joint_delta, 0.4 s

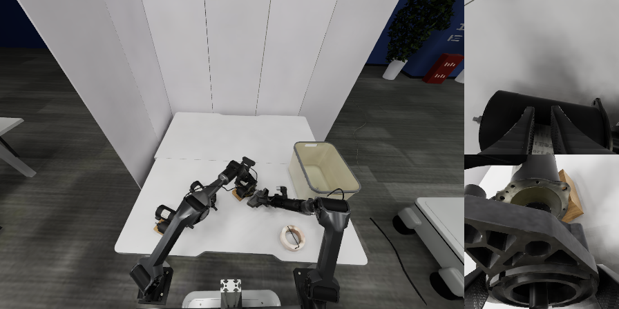R joints -3 127 -54 -80 -59 72, 403 -149 51, 38 82 -42, 47 -56 -68, 82. L joints -36 148 -138 -1 55 -1, 508 -57 95, 41 -29 -86, -58 -82 0, 13. Camera -99 9 913, 69 3 -72, 5 -100 2

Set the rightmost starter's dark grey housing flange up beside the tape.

R419455584446437440459 L501515474499529501499
